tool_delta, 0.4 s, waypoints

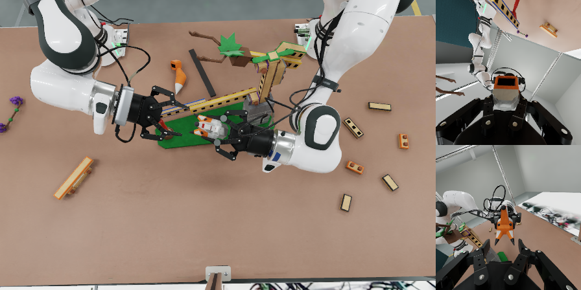R -106 634 302, 93 36 -12, -26 37 -89, 70. L -40 630 281, -96 -13 23, -26 37 -89, 53. Camera 1046, -2 94 34, 100 2 0

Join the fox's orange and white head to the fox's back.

R499498497501499500499 L499501499500500500460
